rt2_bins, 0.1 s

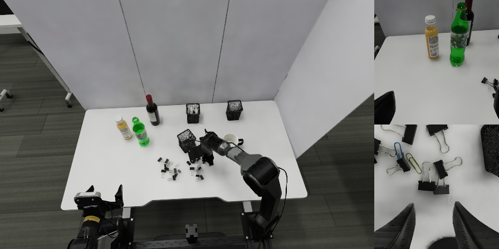R 313 -94 80, 12 4 -99, 96 25 12, 38. L 114 299 269, 89 1 -46, -1 -100 -4, 99. Camera -95 -14 1040, 53 0 -85, -3 -100 -2

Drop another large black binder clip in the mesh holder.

0 128 128 128 128 128 128 155 128 128 128 128 128 128 0
